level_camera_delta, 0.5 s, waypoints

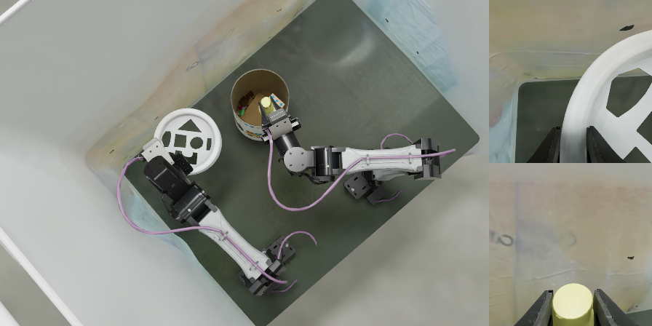R 57 1075 261, -43 5 90, 89 -16 43, 25. L -220 1147 129, -42 74 52, 78 0 63, 16. Camera 1480, 0 99 10, 100 0 0

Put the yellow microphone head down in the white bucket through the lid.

R509534509502501518485 L500500500500500500484
